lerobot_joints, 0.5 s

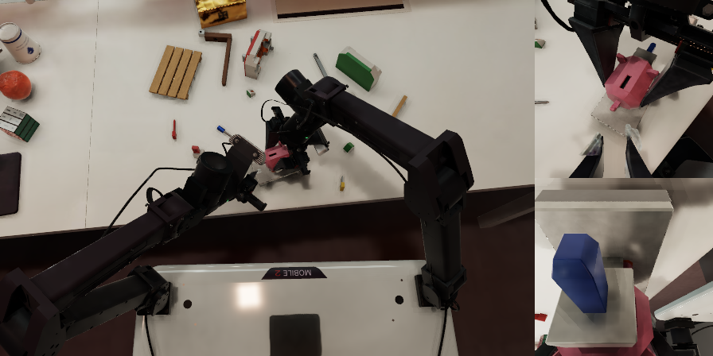R joints 38 121 97 -56 -28 112, 298 37 74, -20 46 -87, -94 -32 4, 48. L joints -41 64 34 -10 -2 2, 253 89 112, 55 -49 -68, -66 -75 0, 19. Camera -36 55 902, 33 0 -95, -3 -100 -1
{"right_j1.pos": 38.5, "right_j2.pos": 120.8, "right_j3.pos": 97.4, "right_j4.pos": -56.2, "right_j5.pos": -28.3, "right_j6.pos": 112.1, "right_grip.pos": 55, "left_j1.pos": -41.2, "left_j2.pos": 64.1, "left_j3.pos": 33.7, "left_j4.pos": -10.3, "left_j5.pos": -1.6, "left_j6.pos": 1.7, "left_grip.pos": 22}

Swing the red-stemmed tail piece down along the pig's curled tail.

{"right_j1.pos": 38.5, "right_j2.pos": 121.0, "right_j3.pos": 97.3, "right_j4.pos": -55.3, "right_j5.pos": -27.1, "right_j6.pos": 112.0, "right_grip.pos": 6, "left_j1.pos": -41.2, "left_j2.pos": 64.1, "left_j3.pos": 33.8, "left_j4.pos": -10.3, "left_j5.pos": -1.6, "left_j6.pos": 1.7, "left_grip.pos": 23}
